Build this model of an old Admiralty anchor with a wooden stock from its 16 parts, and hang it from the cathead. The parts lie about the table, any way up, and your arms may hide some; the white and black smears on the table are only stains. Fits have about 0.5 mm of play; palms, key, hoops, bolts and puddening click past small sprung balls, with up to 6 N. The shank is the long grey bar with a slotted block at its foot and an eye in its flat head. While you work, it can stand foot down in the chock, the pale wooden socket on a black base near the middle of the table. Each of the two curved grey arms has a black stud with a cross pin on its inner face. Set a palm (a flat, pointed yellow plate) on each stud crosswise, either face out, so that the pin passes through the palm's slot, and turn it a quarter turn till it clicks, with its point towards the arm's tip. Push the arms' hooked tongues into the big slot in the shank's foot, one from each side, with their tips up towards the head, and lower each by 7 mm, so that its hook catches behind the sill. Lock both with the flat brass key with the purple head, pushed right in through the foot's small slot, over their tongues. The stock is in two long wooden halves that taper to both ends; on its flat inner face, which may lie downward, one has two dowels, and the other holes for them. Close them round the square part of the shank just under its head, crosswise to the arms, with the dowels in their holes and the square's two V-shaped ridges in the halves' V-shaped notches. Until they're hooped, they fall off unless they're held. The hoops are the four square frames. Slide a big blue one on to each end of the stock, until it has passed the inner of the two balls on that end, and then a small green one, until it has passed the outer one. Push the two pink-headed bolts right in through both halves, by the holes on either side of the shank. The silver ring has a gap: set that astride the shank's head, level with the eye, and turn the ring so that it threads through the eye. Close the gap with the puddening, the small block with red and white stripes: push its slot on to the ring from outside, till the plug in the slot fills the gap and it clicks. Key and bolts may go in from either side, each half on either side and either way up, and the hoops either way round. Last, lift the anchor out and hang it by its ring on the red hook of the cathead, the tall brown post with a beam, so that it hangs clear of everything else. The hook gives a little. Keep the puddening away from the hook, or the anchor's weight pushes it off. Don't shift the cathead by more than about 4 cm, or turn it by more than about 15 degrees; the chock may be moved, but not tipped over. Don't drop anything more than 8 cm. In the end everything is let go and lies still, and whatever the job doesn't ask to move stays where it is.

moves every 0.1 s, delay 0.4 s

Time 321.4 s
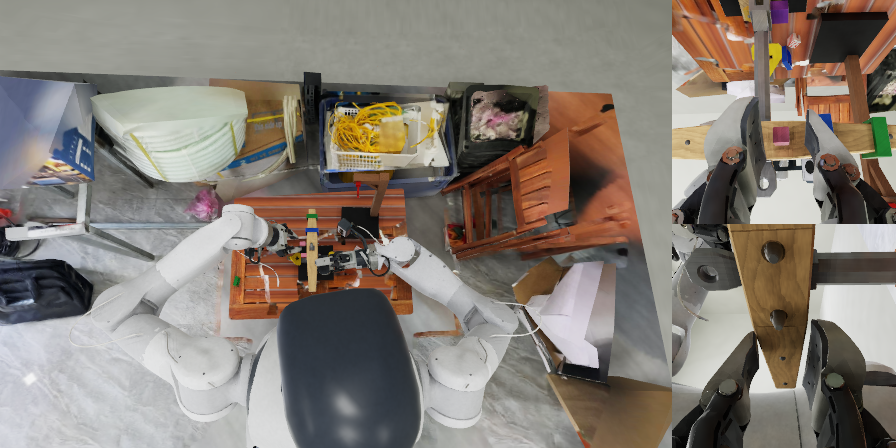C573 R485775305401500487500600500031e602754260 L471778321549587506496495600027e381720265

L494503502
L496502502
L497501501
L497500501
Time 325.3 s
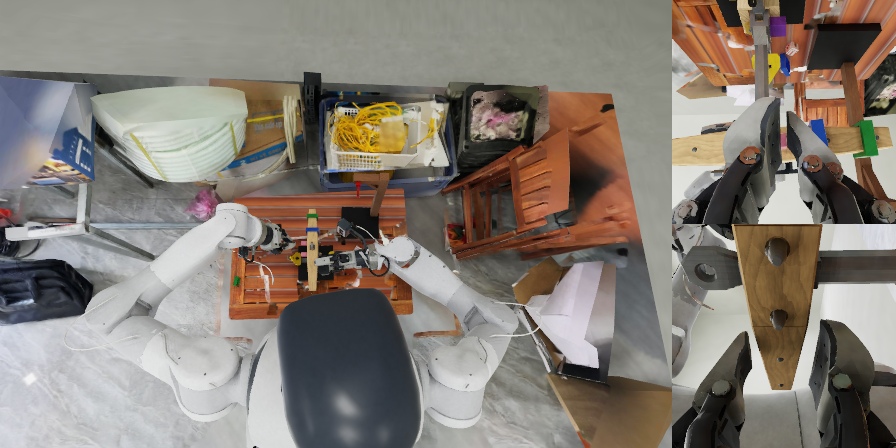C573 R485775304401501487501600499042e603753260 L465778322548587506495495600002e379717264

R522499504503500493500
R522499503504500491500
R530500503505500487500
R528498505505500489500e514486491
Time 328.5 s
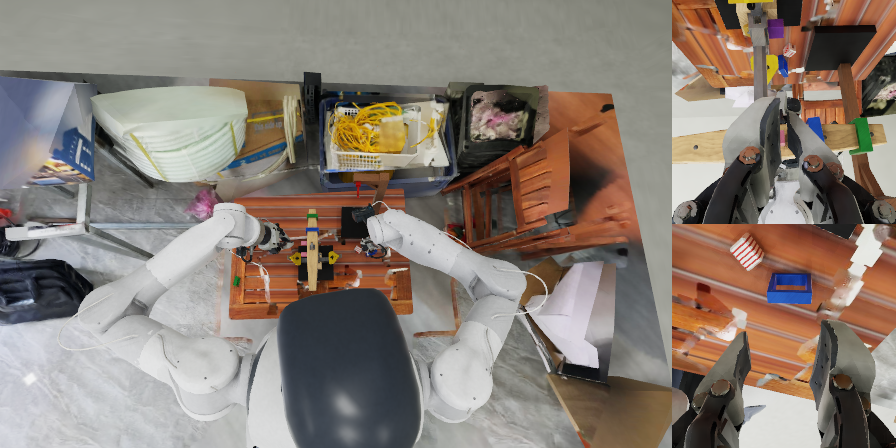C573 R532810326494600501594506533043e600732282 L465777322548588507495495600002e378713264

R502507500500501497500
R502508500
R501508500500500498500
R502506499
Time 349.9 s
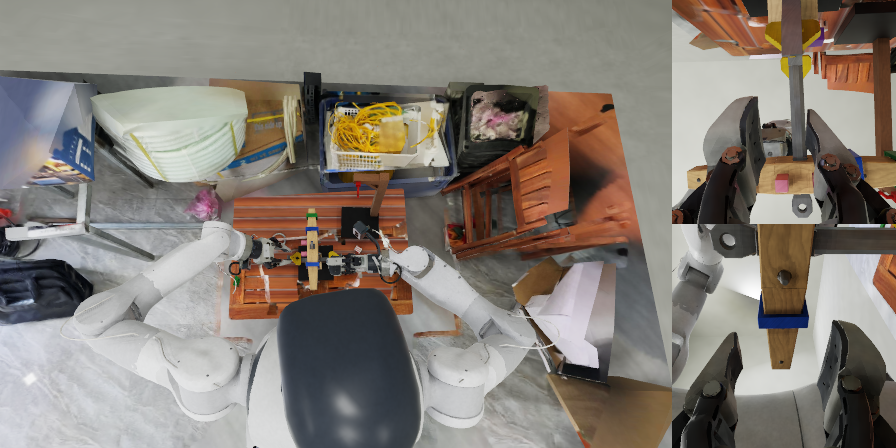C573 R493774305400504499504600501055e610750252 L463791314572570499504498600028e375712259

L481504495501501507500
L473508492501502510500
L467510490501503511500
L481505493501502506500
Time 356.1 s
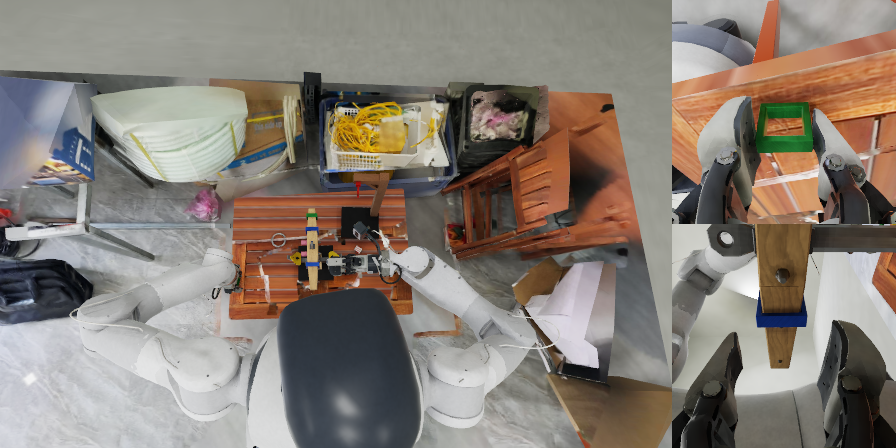C573 R494774305400504499504600501055e611750252 L414831301500600500519500598036e375713258

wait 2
R502501501505499499474 L501487500
R504501501509498499474 L501475499500502499490
R507501503514498499483 L505466500499510496490
R510502504518498499500 L508465498498516494490
R510503506518497499500 L512465496498517494490
R509504508516497499500 L516466493498516495490
R506502506511499499500 L513477496499511496490
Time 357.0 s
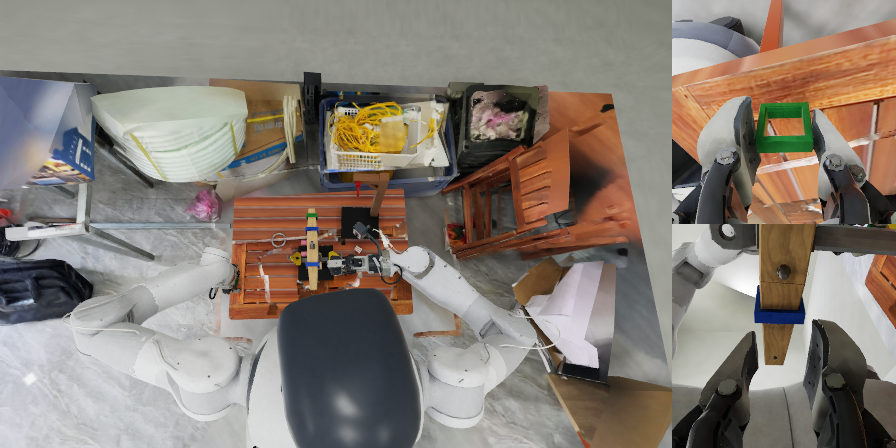C573 R494775304400506498505599511031e611750252 L414825299501600498523501597036e374710256

R505503506510499499500 L514478494499510496490
R505504506513498499500 L517475489498513496490
R505504507512498499500 L519476492499512496490
R504503507512498500500 L518477491499512497490
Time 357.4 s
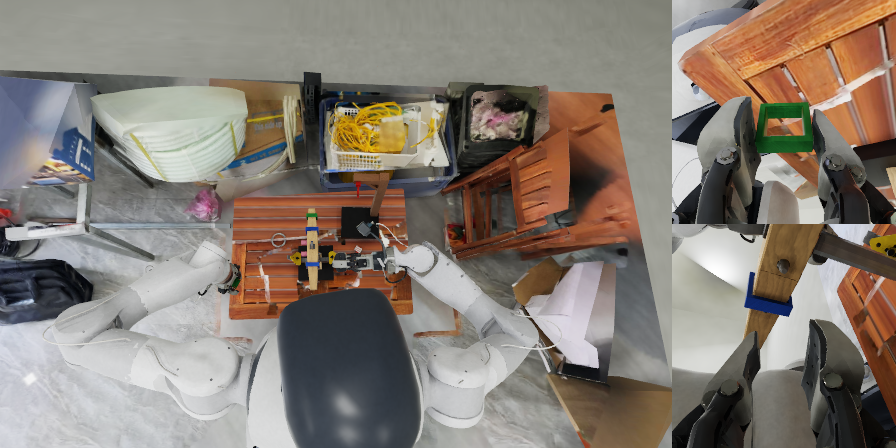C573 R498776306400508495506594534029e611749253 L418812296508599493544503590036e371703253

R504505508513498500500 L520475488499513496490
R504505508512499499500 L520476488499513496490
R504505508512499499500 L521478488498513497490
R503505507513498500500e494507499 L524477488498513497490
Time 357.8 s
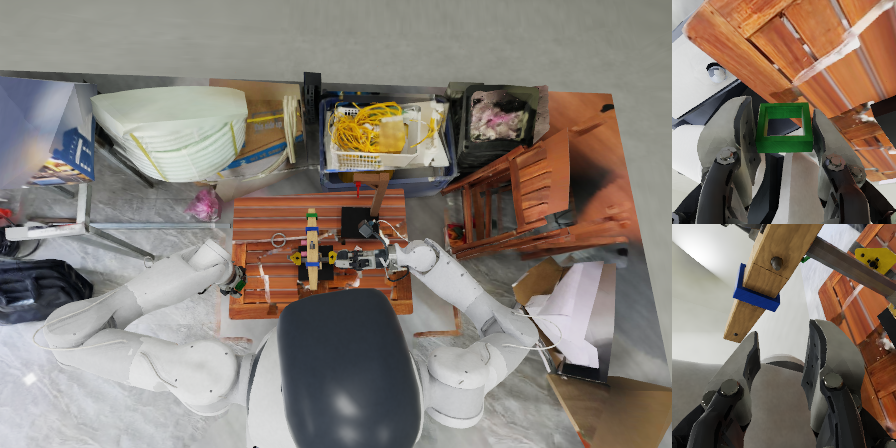C573 R500778307401511494506586550029e611749253 L425803292512599489558502581036e371697253

R502505508512498500500e493508499 L523478489499513496490
R501506507511499499500 L524479488498513496490
R501507508513499499500 L526479487498513496490
R500506506512498500500 L525481489498513496490
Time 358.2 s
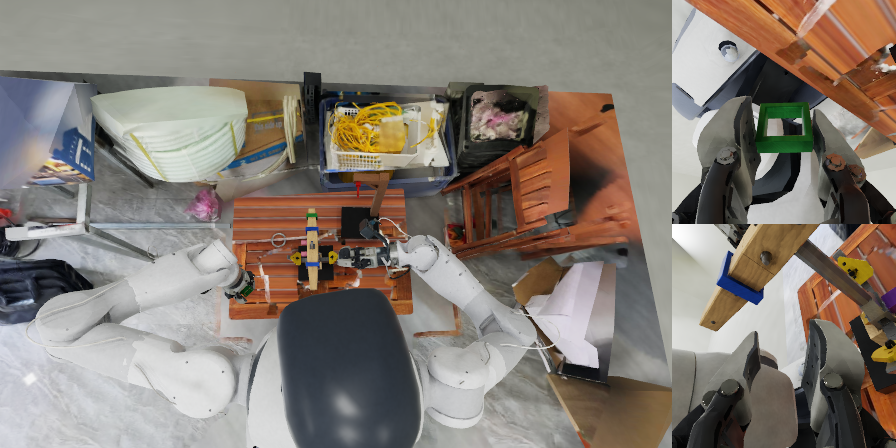C573 R501781309401514493506575565029e610750254 L433794287515597483572501569036e372689257

R499507506512498500500 L526482490498514496490e515480522
R498508507513498499500 L528481491499515496490e520475527
R498506506510498500500 L522485492499512497490
R496505505511498500500 L524487493500512498490
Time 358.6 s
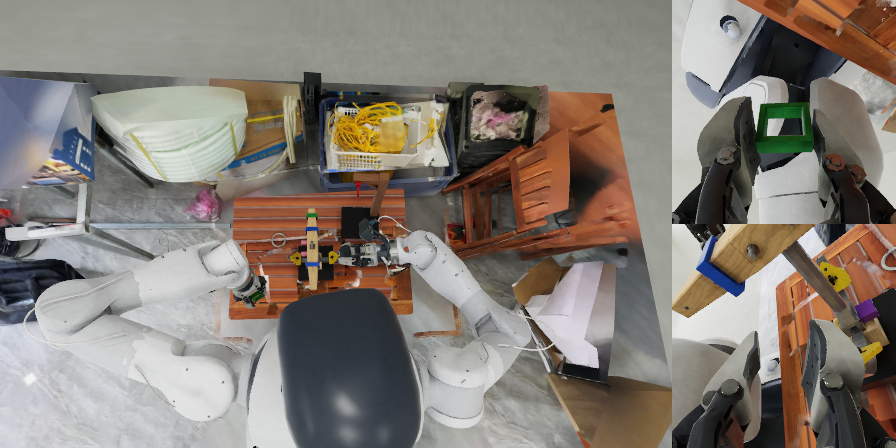C573 R502783312402517493505562578029e608752254 L443786281517596477583499555036e376683263

R495507506513499499500 L531487494502513499490
R494505505511499500500 L530488494503513499490e531477528
R493505504510498500500 L530493494505511501490e537476529
R492506503511498500500 L531497496509509504490
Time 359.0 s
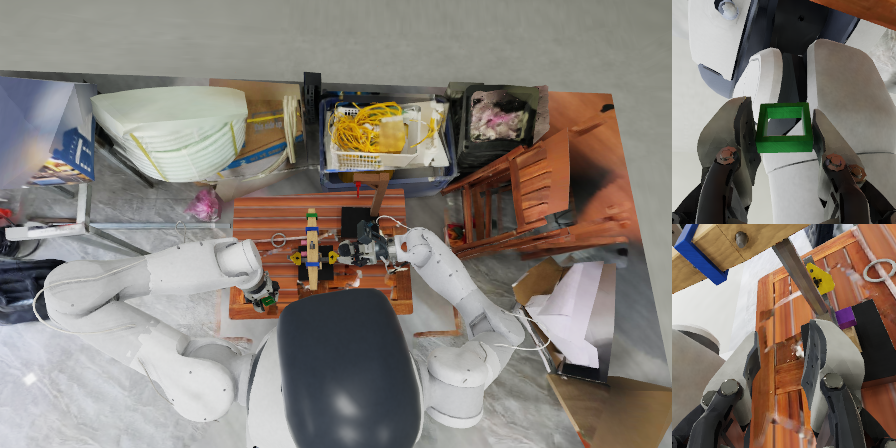C573 R501786314402520493503547588029e605755255 L453779278517594472592495539036e383676272

R491506503512498500500e495502504 L536498494510509503490
R495504502506499500500e502496507 L523499494505507501490e539481518
R494504501506499499500 L519501498505506502490e543478514
R492505502509499499500 L518502505508505504490
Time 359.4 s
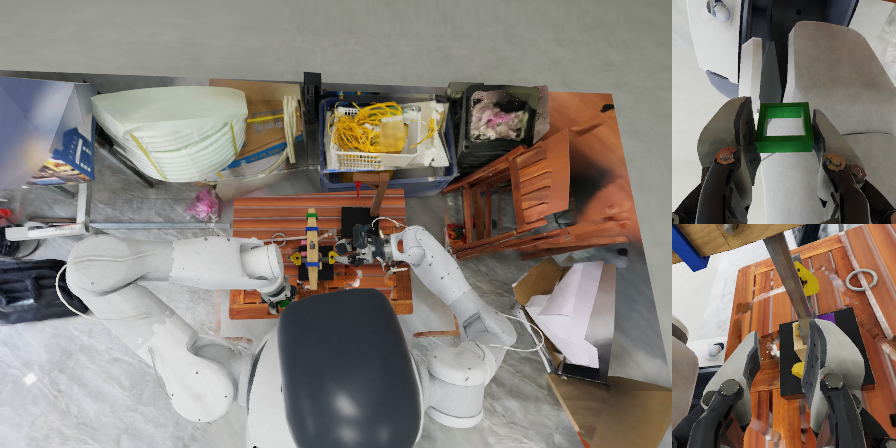C573 R499789316403523494501530595029e601758255 L466776276512596475597494525036e395668282

R490503501508498501500 L521502506508506503490
R492502500506499501500e502494509 L519501505507505502490e539487506
R494502501505500500500e507489512 L515501503505504502490e533486502
R496504499505498498500 L507500507505504502490
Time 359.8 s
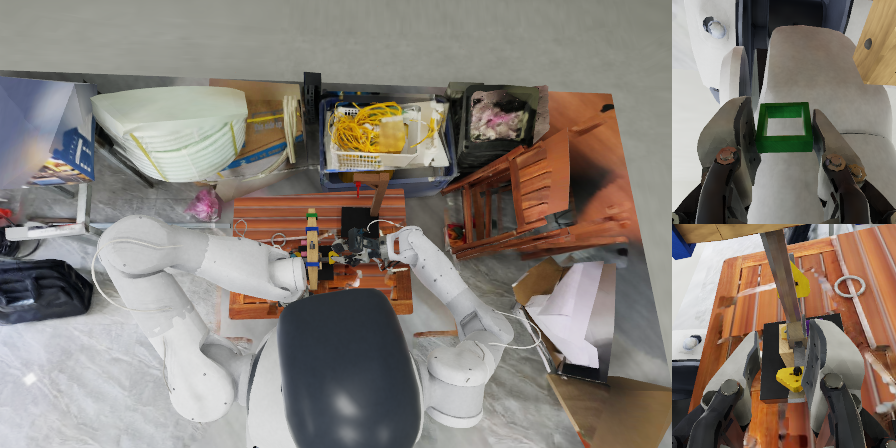C573 R496792316403525495499518598029e600758256 L476776274507598484599496516036e412662290

R494501499504498499500 L505500509504503501490
R494500500503499500500 L504500509503502501490
R495501500503500500500e504491510 L504500509503502501490e515489496
R496501500503500500500e506488512 L503500509503502501490e516488495
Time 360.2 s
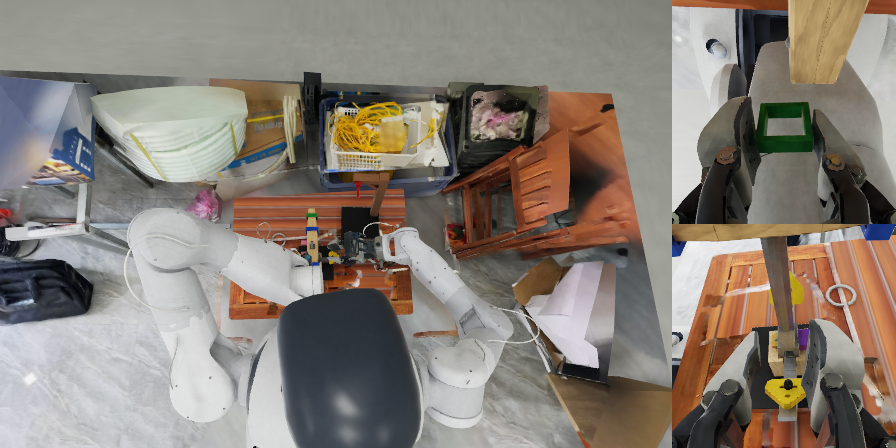C573 R493793317403525496498508600029e600757258 L482777275503600491599498510036e426658293

R498503499503498499500 L501500509504502501490
R496501499503498499500 L502500507503502501490
R497501500 L502500504
Re502496504 L502499503
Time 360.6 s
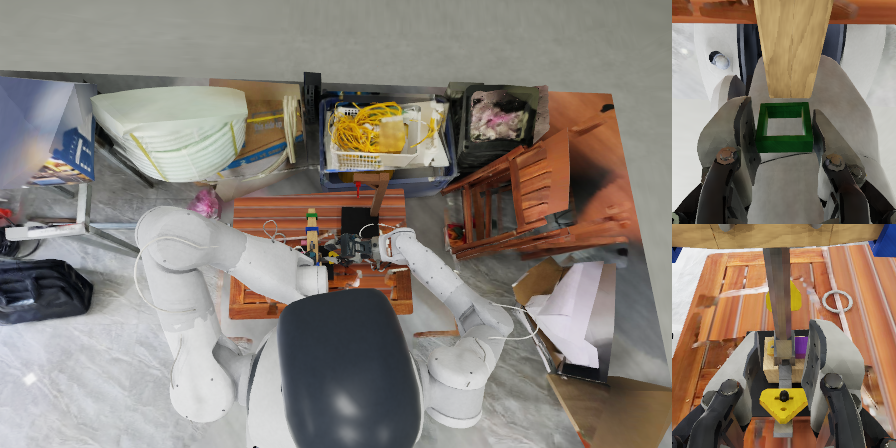C573 R491793317403525497498504600029e600756260 L484777278501600495600499507036e431656293

Re502496504
hold
hold
hold
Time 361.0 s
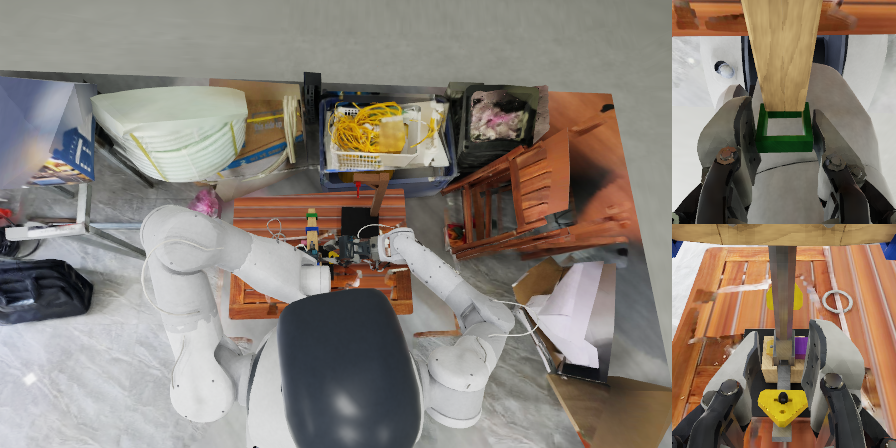C573 R490793317403526496496501600029e600754262 L484777280500600498600500505036e433654292

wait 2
R493502500499501501500
R488504500
R487504498
R489504498e497497507
R491504498e498495508
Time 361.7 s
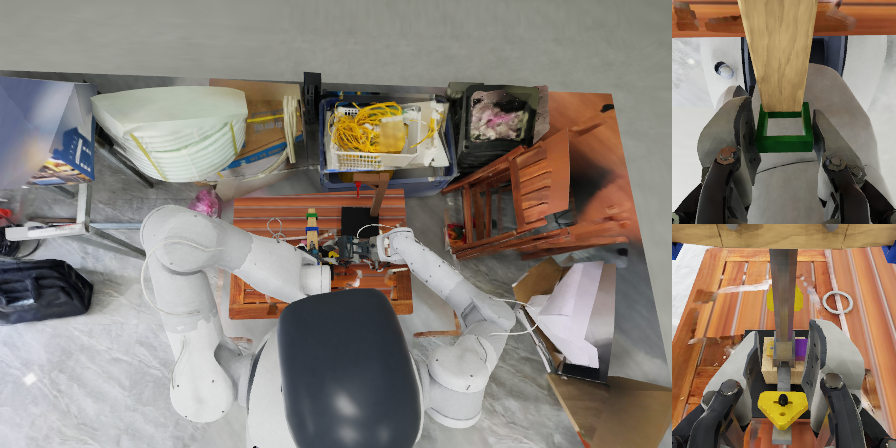C573 R489793317403526496496500600029e600753263 L485777281500600498600500505036e433654292

R492503498
R492502499
R493501500
R493502500
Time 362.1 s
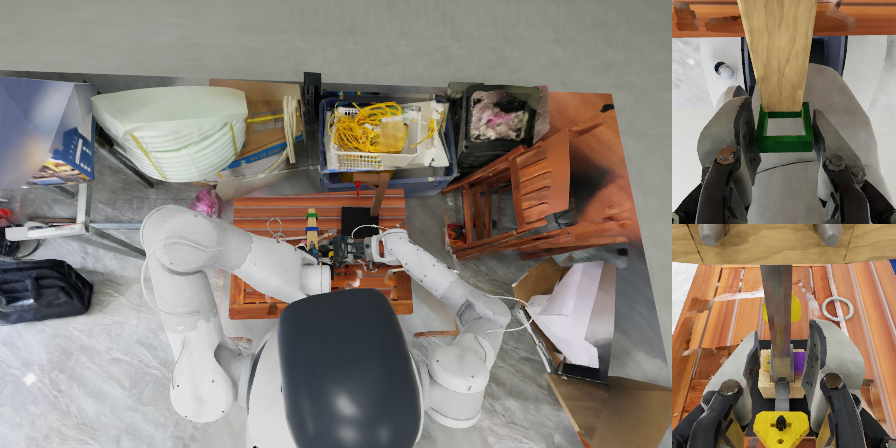C573 R485795317403525497497501600029e598754265 L485777281500600498600500505036e433654292

R494502500
R496502499e501495505
Re502495505
hold
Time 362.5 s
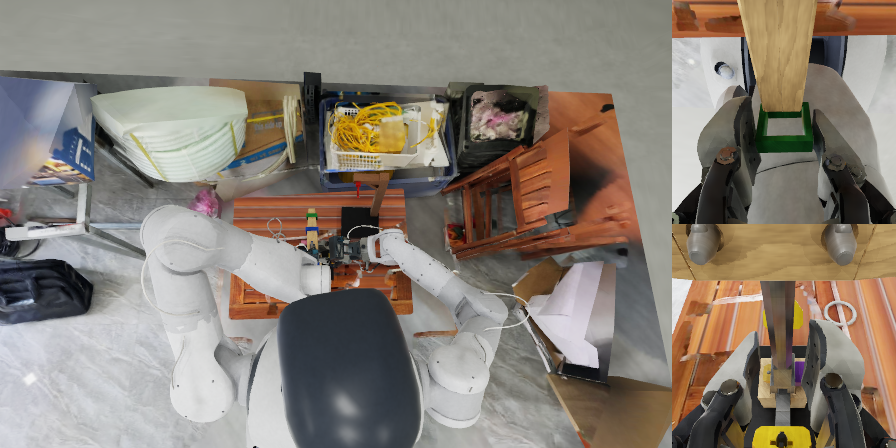C573 R482795317403525496497501600029e597754266 L485777281500600498600500505036e433654292

hold
R500500500500501500480
R500500500500501500480
R500500498500500500488
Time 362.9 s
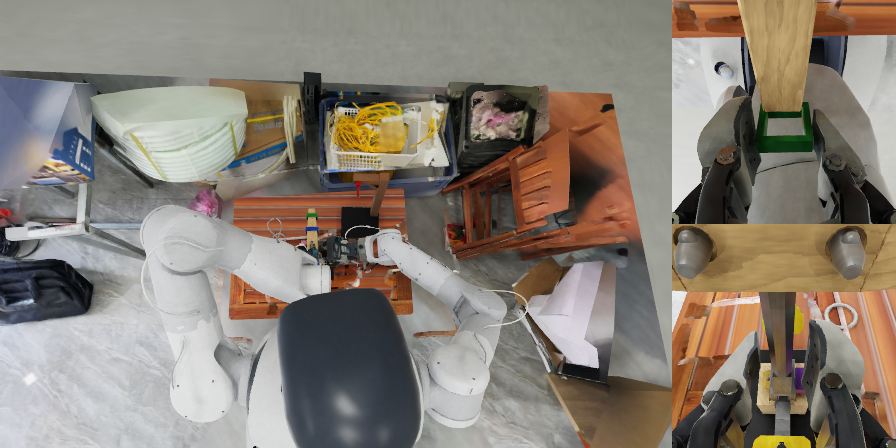C573 R481796317403525496496501600029e596753268 L485777281500600498600500505036e433654292

R500500500500500500493
R500500500500500500493
R500500500500500500493
hold
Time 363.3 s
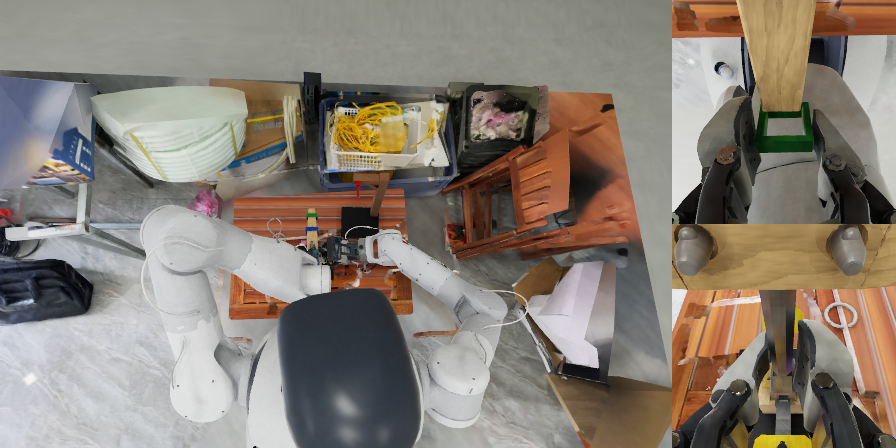C573 R481796317403525497497501600016e596753268 L485777281500600498600500505036e433654292

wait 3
L500500502
L499500505500501501490
L499500507501502502490
L500500508e511492496
L500500506500501501490e512490494
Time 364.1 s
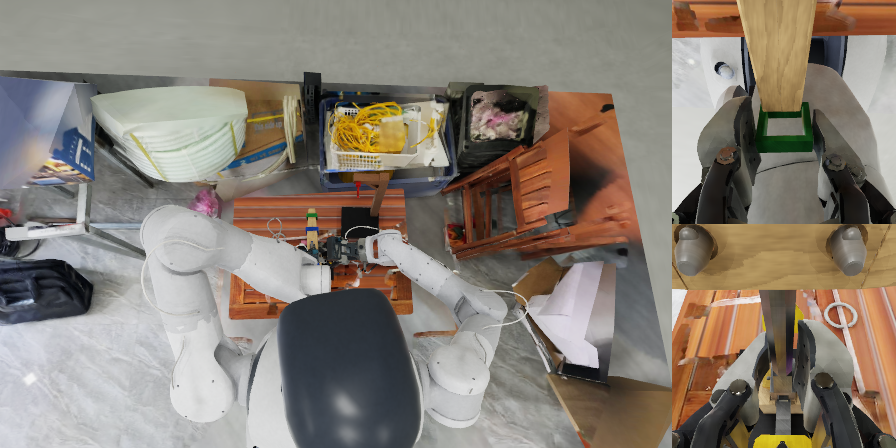C573 R481796317403525497497501600016e596753268 L485777281500600498600500505036e434654292

L498500505
L499500502
hold
hold
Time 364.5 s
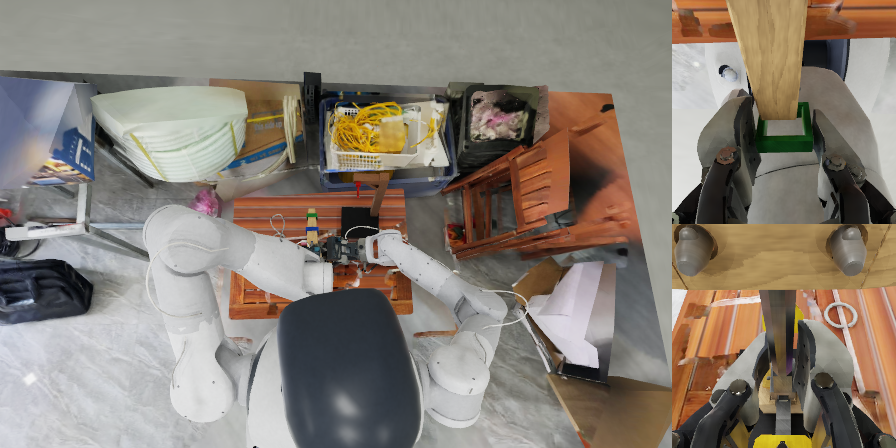C573 R481796317403525497497501600016e596753268 L485777283499600499600501502036e436653291

L499501500
hold
L499501502
L499501504e506495497
L499500505e507494496
L498500507
L499500507
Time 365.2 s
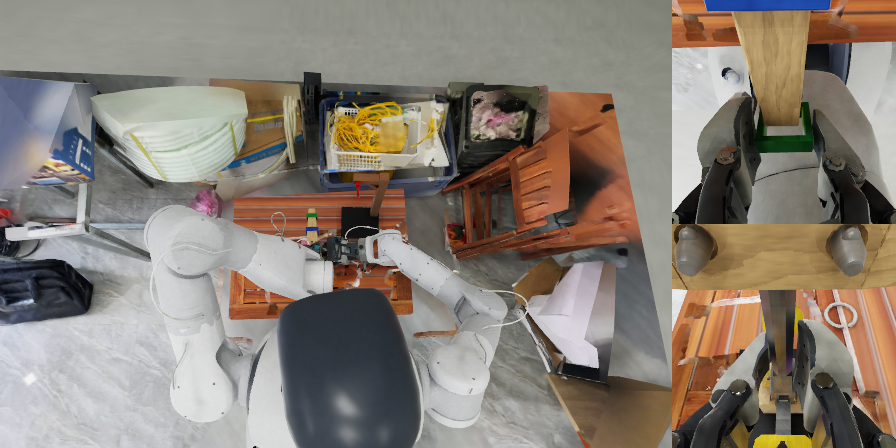C573 R481796317403525497497501600016e596753268 L485776284498600499600502502036e437652290

L499500507
L499501507
L499501506
L499501506e505497498
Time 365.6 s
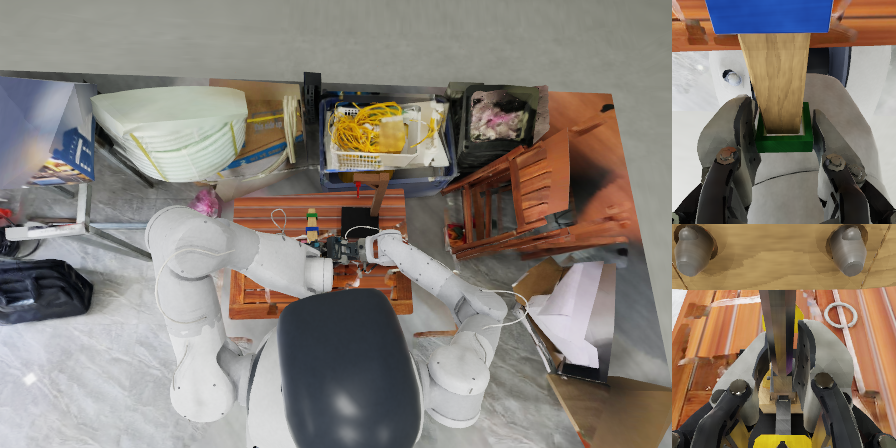C573 R481796317403525497497501600016e596753268 L484777286498600499600502502036e438650290

L499501507e506496497
L499500509
L500499510
L500500507
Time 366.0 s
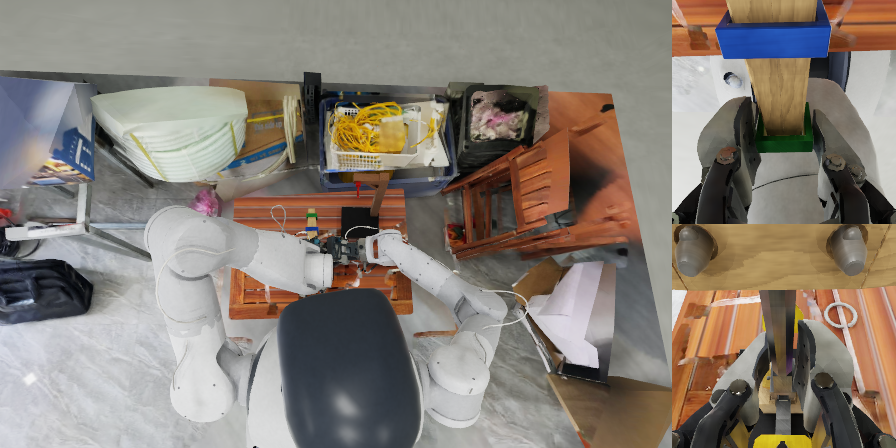C573 R481796317403525497497501600016e596753268 L484777288498600499600502502036e438650290

L499500507
L499500508
L500500508
L500500508
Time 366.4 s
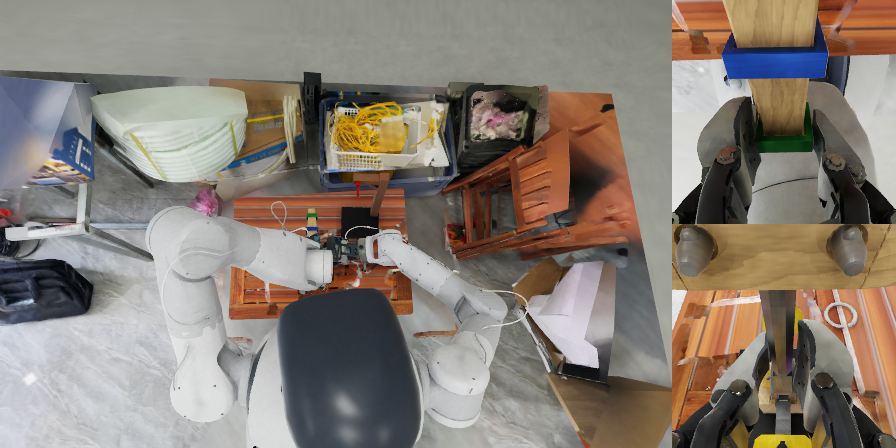C573 R481796317403525497497501600016e596753268 L484777290498600499600502502036e439650289

L500500507
L500500506
L500500505
L500500505
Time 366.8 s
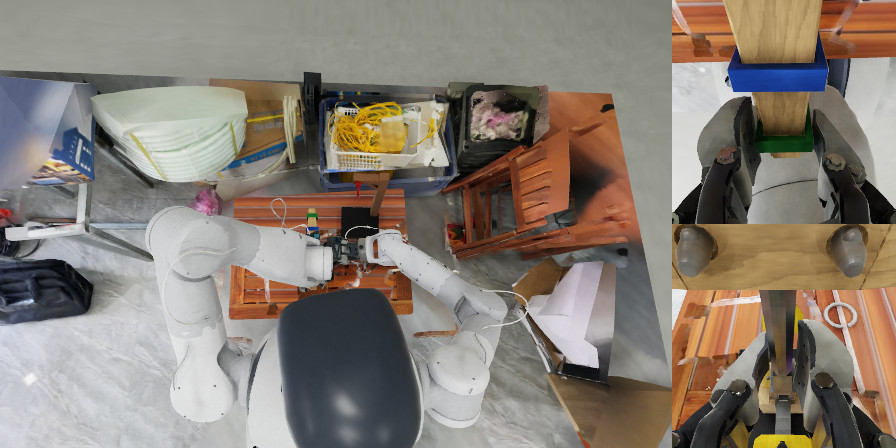C573 R481796317403525497497501600016e596753268 L484777292498600498600502502036e439650289

L500500505
L500500505
L500500505
L500500505
L500500505
R500500500500500500514 L500500505501500500515
R500500500500500500513 L500500504501500500515
R500500500500500500510 L500500503501499500511
hold
L499500498
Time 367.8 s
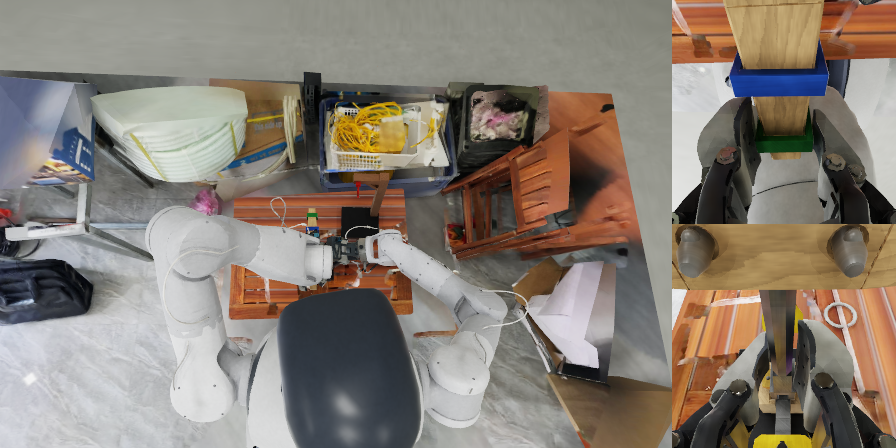C573 R481796317403525497497501600017e596753268 L484777293498600498600502502037e439650289

L499500497
L499500497
R513497500 L499495497
R525494501 L499490496
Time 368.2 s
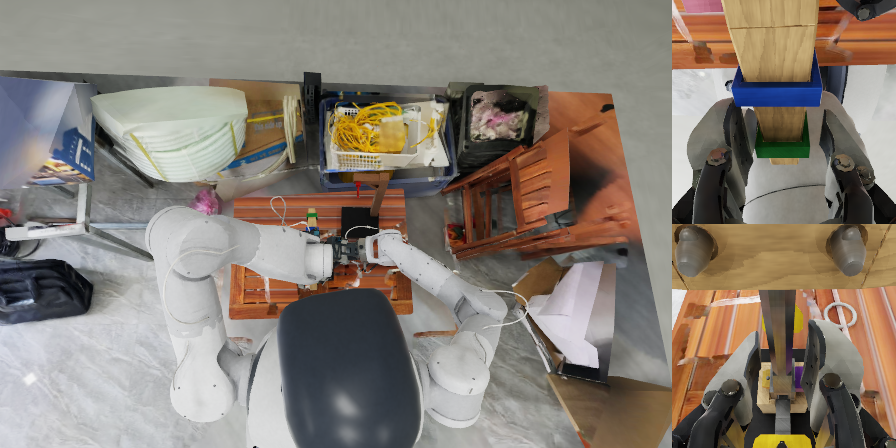C573 R481796317403525497497501600028e597753267 L484777294498600500600502502049e439650289

R534492504499504496500 L500486495
R535490504498506492500 L500484495
R533490502498506492500 L500485496
R533491502499506492500 L500488496498500500500e502488489
R535493501498507490500 L500490495e504488489
R533494502498507491500 L499491498
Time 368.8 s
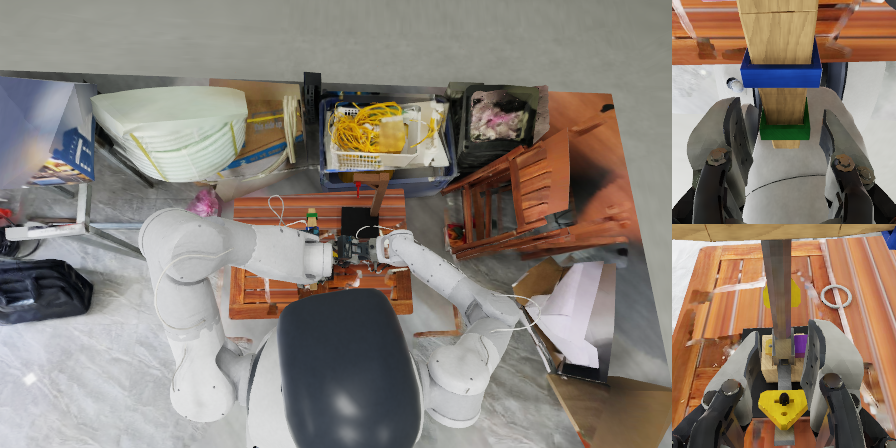C573 R491794317404529500501503600028e604749264 L484773294498600500600502503049e438647287

R532496502499507490500 L499495498
R534499502498508489500 L499499497
R525498501498506492500 L500500496
R524502502498507491500 L500500496e507495495
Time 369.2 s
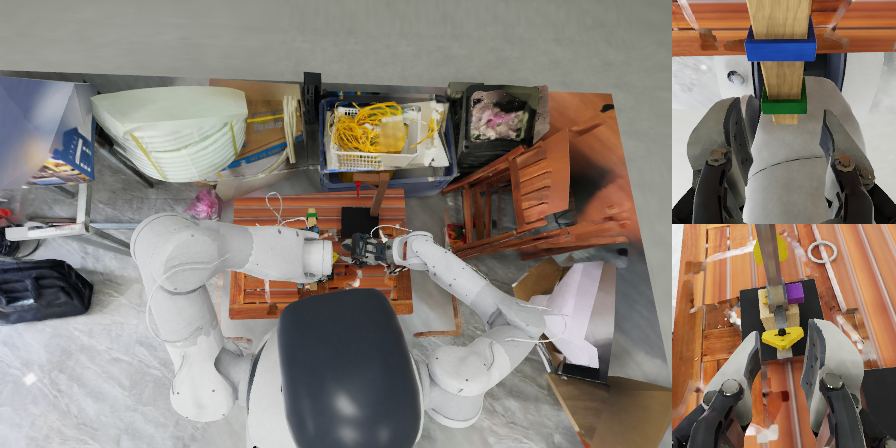C573 R504792318409541507510506599028e614742259 L484768293498600498600502502049e437643283

R528507503497509488500 L499500496e508495495
R527512505497510486500 L498501498
R521516506497510486500 L498501497
R512522505497510487500 L499501496
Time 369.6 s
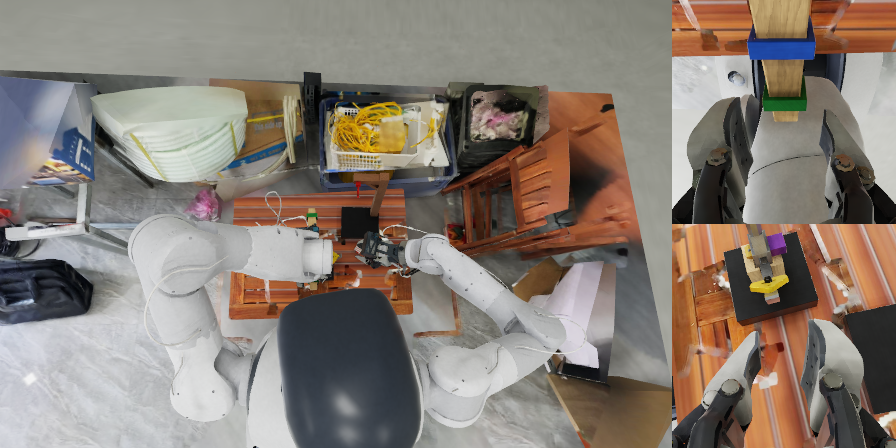C573 R518793318418555515523508597028e621735253 L484767294498600499600502503049e437642282

R507527506496510487500 L499501496
R498528505496508489500 L499501496
R495526506497506491500 L499501497
R495522505498505493500 L500501497
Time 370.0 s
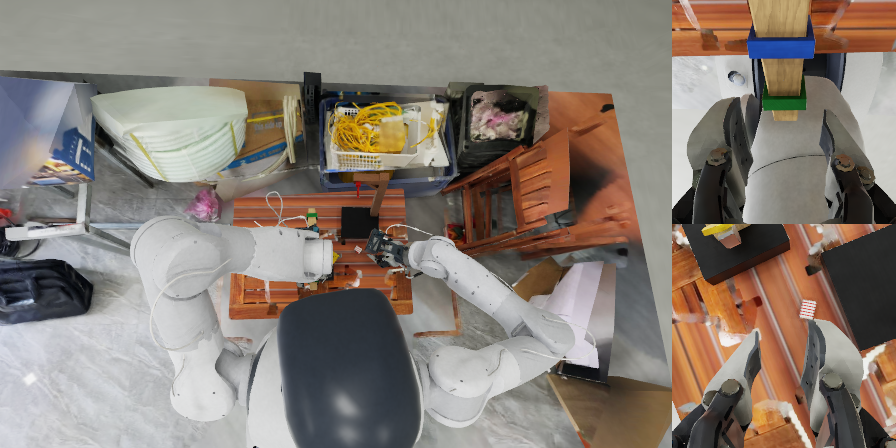C573 R529799321434571524539506592028e623732252 L484767294498600499600502502049e439641281

R496518504498504494500 L500500498e505497497
R496515502498503496500 Le505497497
R495512502499502497500
R497510501499502497500 L499501498
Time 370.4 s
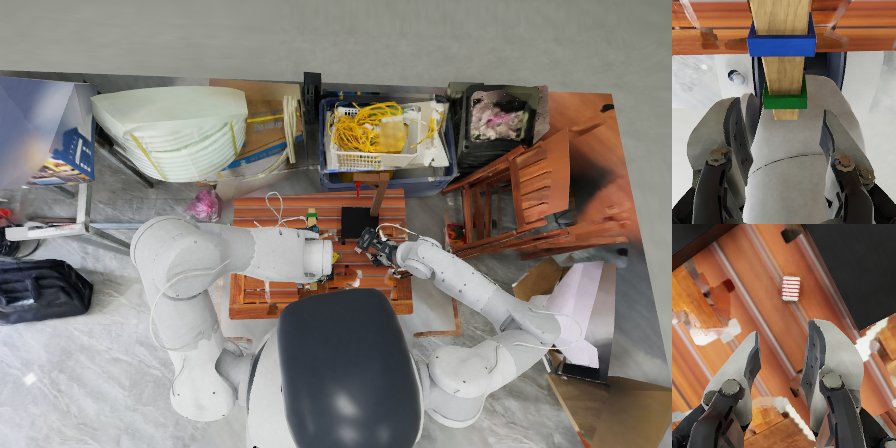C573 R529810324449581527550503586028e618737256 L484767293498600498600502502049e439641281

R497509500e493509501 L499501498
R497508501499501498500e494509500
R497507501
R497506502500502499500
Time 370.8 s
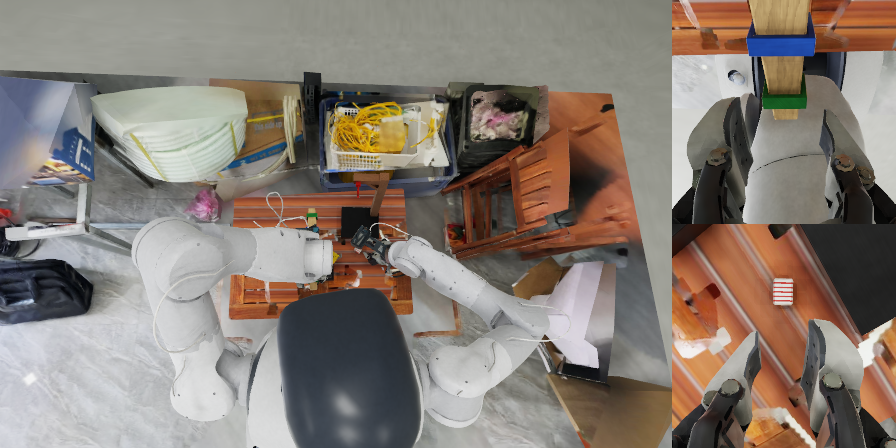C573 R527815325455585528554501584028e615741259 L484767293498600499600502502049e440640280

R499506502
R498504500
R500503499
R500502498
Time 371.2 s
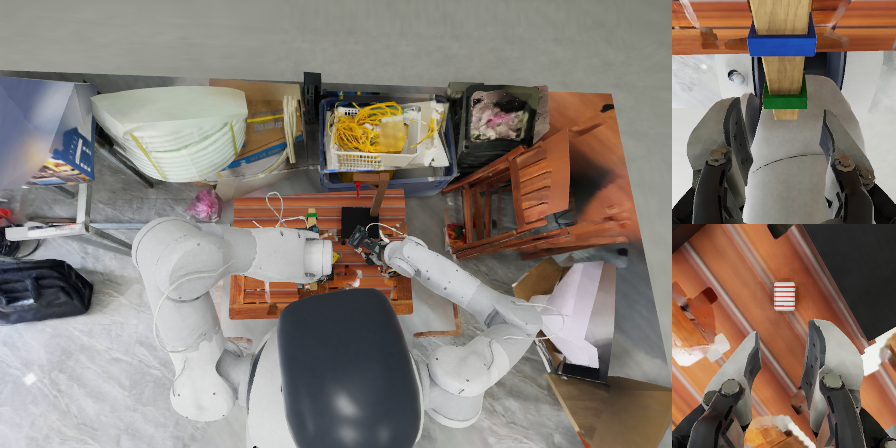C573 R526818326458586528556500583028e612743260 L484767293498600498600502503049e440640280

R500502498
hold
hold
hold
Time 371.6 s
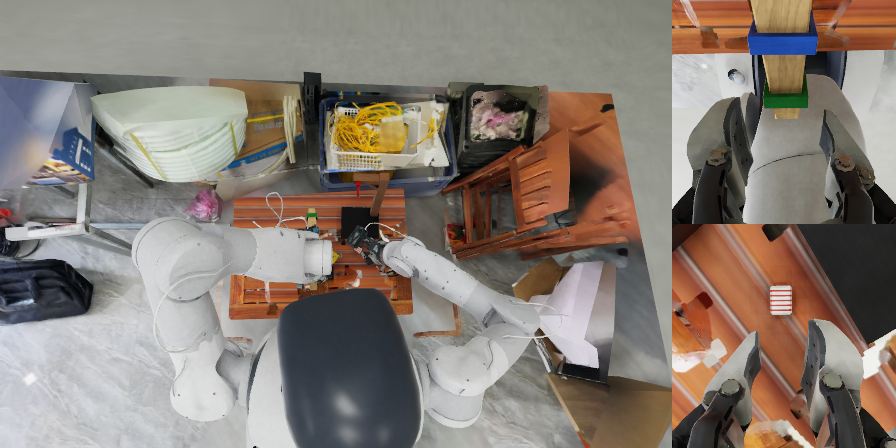C573 R526819326458586529557500582028e611744261 L484767293498600498600502502049e440640280

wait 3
R496509503499500499508
R492516505499500499508
R491517504499499499505
R495510502
R496508502
R496509503
R496509502
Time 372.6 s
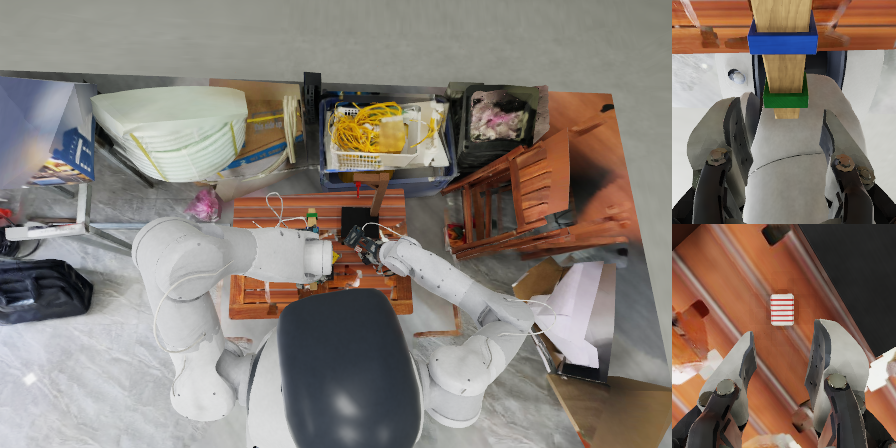C573 R524822327459587528557500582035e609746262 L484767293498600498600502502049e440640280

R497508502
R497507502
R498505501
R498504501
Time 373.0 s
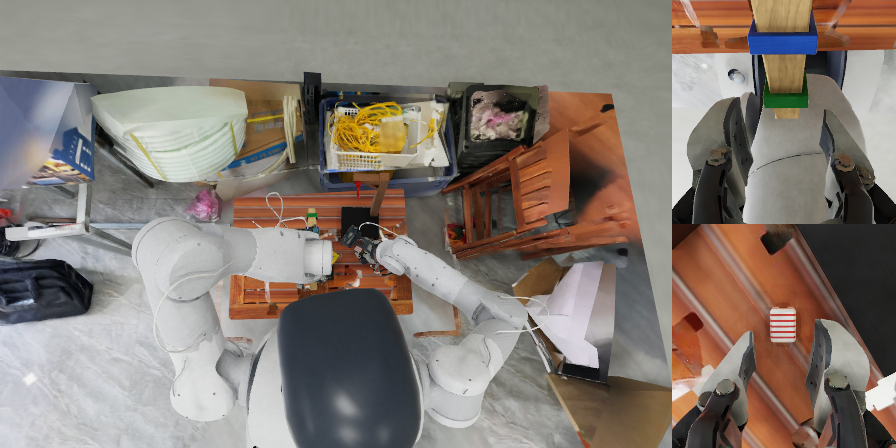C573 R522827328459587527556500583035e606748264 L484767293498600498600502502049e440640280

R497505501
R497505501
R499503500
hold
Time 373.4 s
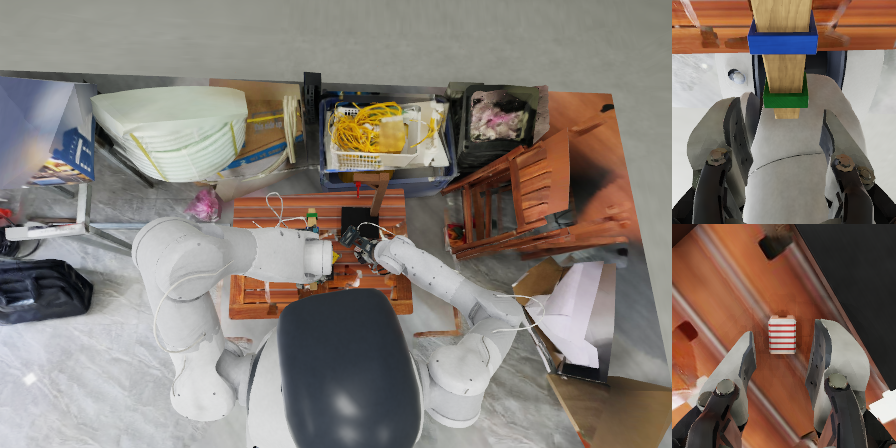C573 R521829329459587527556500583035e604749264 L484767293498600498600502502049e440640280

hold
hold
R500500500500500500470
R500500500500500500470
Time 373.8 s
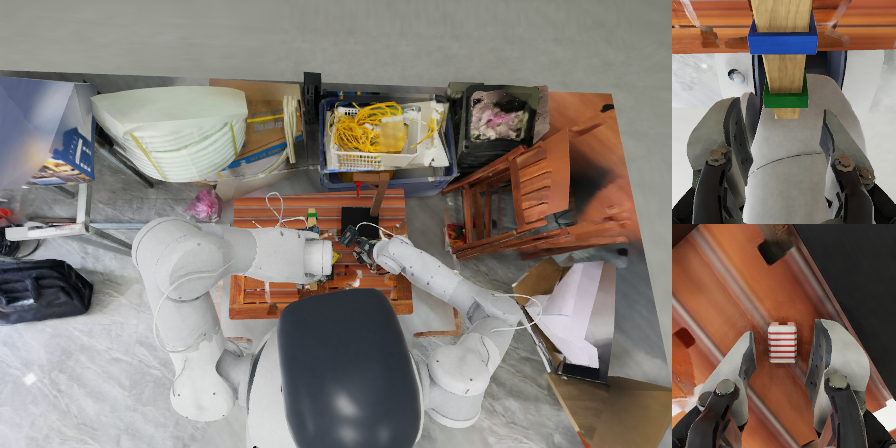C573 R520830330459587527556500583035e603749265 L484767293498600498600502502049e440640280

R500500500500500500482
R500500500500500500488
R500500500500500500488
R500500500500500500488
hold
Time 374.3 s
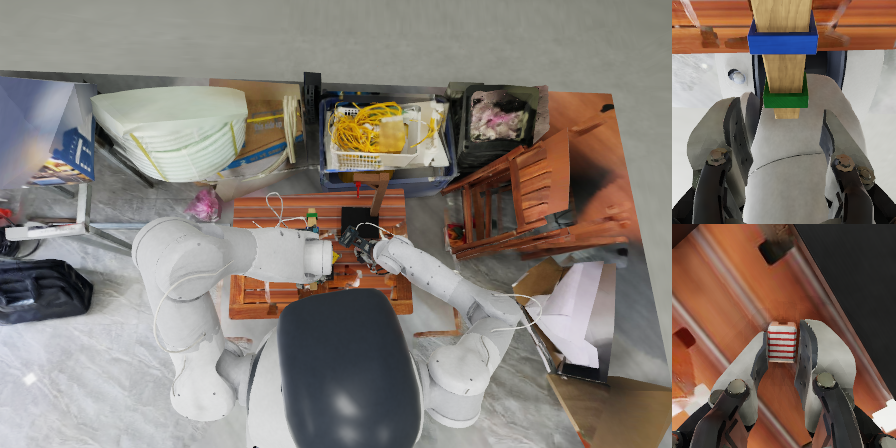C573 R520830329459587527556500583018e603749265 L484767293498600498600502502049e440640280

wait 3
R500489500 L499486502500498500475
R500478500 L497473503500496500475
R499481503 L490472515502494499484
R499491504 L483477522502493499500
R500498501 L480481524502493500500
R500498501 L480493527502493499500e491497493
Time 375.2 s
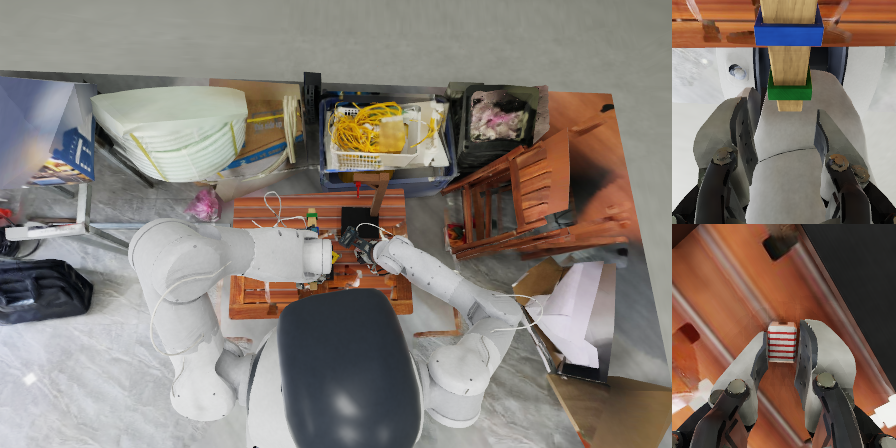C573 R520829328460588526556501583018e604749265 L483764293497600497600503505034e438639279

L477505528501494499500e495502501
L473509529501494501500
L484506517501496500500
L487510516501496500500
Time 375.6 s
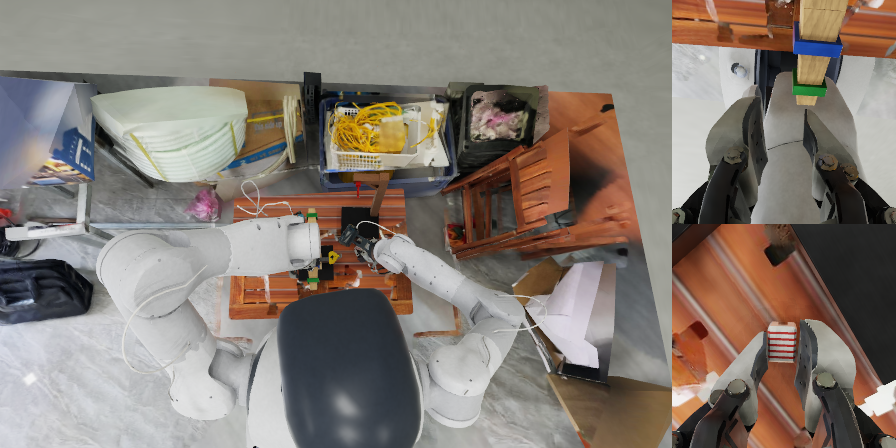C573 R520825329459587527556500583018e605748265 L477756300498600498599502513025e431636274

L483516520501496500500
L478520524500495500500
L486512516500497500500
L487514514500497500500
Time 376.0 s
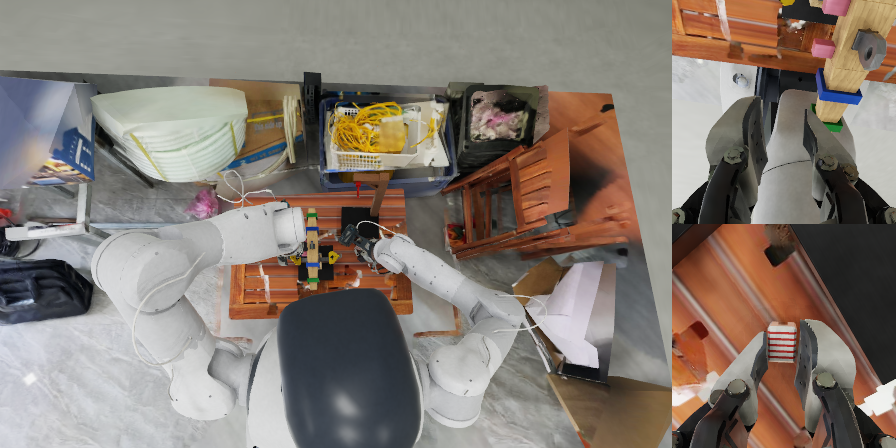C573 R520825329459587527556500583018e605748265 L469759308499600498598502520025e429638275

L484520518501496500500
L479525521501495500500
L487515514
L488516513500497500500
